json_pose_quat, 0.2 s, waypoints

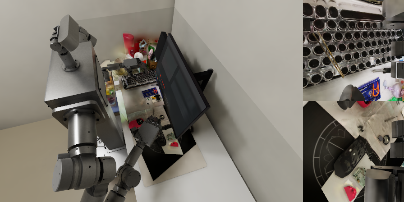R 267 -184 139, 7 28 -96, -96 -23 -14, 60, tips -61 -57 143, -75 -126 141, -50 -143 139, -6 -90 63. L 331 310 108, 13 -36 -93, 94 34 0, 54, tips -57 79 131, -66 139 126, -43 164 129, -11 105 32. Camera 181 -537 973, 16 55 -82, 96 -28 0
{"right": {"position": [0.267, -0.184, 0.139], "rotation": [0.133, -0.783, 0.605, 0.055], "gripper": 0.060, "thumb": [-0.061, -0.057, 0.143], "index": [-0.075, -0.126, 0.141], "middle": [-0.050, -0.143, 0.139], "ring": [-0.006, -0.090, 0.063]}, "left": {"position": [0.331, 0.310, 0.108], "rotation": [0.158, 0.565, 0.802, -0.112], "gripper": 0.054, "thumb": [-0.057, 0.079, 0.131], "index": [-0.066, 0.139, 0.126], "middle": [-0.043, 0.164, 0.129], "ring": [-0.011, 0.105, 0.032]}}

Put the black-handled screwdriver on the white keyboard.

{"right": {"position": [0.267, -0.184, 0.140], "gripper": 0.062, "index": [-0.075, -0.125, 0.141], "ring": [-0.006, -0.090, 0.064]}, "left": {"gripper": 0.056}}
